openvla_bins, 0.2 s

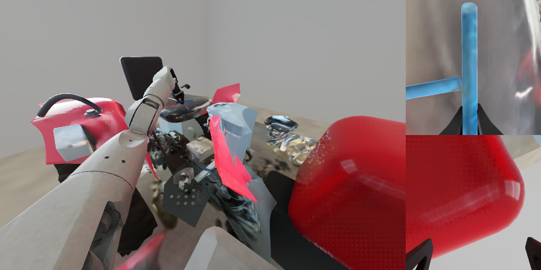R 401 121 176, 44 10 89, -60 -71 37, 89. L -161 -248 873, 29 67 69, 53 49 -70, 12. Base. Head 33 35. Camera 799, -1 -82 -57

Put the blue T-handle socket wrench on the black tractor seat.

128 128 128 128 128 128 255 129 125 126 130 130 126 98 128 128 128 128 128
